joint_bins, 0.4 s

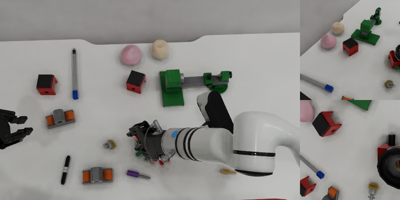R joints 47 101 -149 -95 31 44 145, 325 57 127, 33 54 -77, -70 -41 -58, 33. L joints -28 -49 158 70 8 45 -68, 348 299 190, 33 -59 -74, -87 -49 0, 25. Camera 95 37 796, 45 -2 -90, -5 -100 0

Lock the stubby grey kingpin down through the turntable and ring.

149 140 140 163 182 125 121 143 129 128 125 128 131 128 126 105
